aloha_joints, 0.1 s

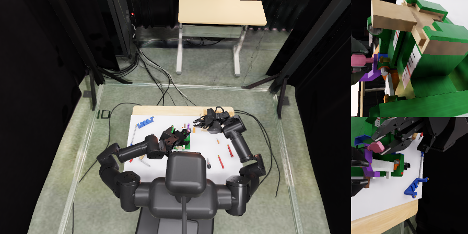R joints -28 -34 28 -93 -15 21 73, 480 -88 151, 1 87 -49, 100 1 3, 17. L joints -37 43 -63 -128 -109 -37 -37, 423 -35 140, 64 -59 -49, 68 73 0, 17. Camera -88 36 1337, 46 1 -89, 3 -100 1
[-0.647, 0.744, -1.097, -2.227, -1.895, -0.645, -0.639, 0.16, -0.485, -0.602, 0.496, -1.618, -0.264, 0.373, 1.273, 0.16]

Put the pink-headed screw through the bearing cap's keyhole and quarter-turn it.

[-0.714, 0.799, -1.117, -2.187, -1.963, -0.654, -0.360, 0.00, -0.485, -0.602, 0.496, -1.618, -0.264, 0.373, 1.273, 0.15]
